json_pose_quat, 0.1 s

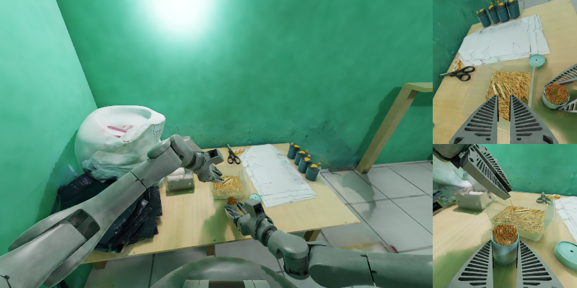R 533 -43 30, 79 42 -44, 47 -88 0, 48. L 633 8 110, 42 -47 -77, -90 -27 -33, 23. Base. Camera 37 27 678, 84 0 -54, 0 -100 0
{"right": {"position": [0.533, -0.043, 0.030], "rotation": [0.129, -0.824, -0.204, -0.513], "gripper": 0.048}, "left": {"position": [0.633, 0.008, 0.110], "rotation": [0.049, 0.724, -0.602, 0.334], "gripper": 0.023}, "base": [0.000, 0.000, 0.000]}

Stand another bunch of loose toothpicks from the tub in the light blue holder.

{"right": {"position": [0.534, -0.043, 0.031], "gripper": 0.046}, "left": {"position": [0.645, 0.009, 0.097], "rotation": [0.100, 0.801, -0.502, 0.310], "gripper": 0.024}}
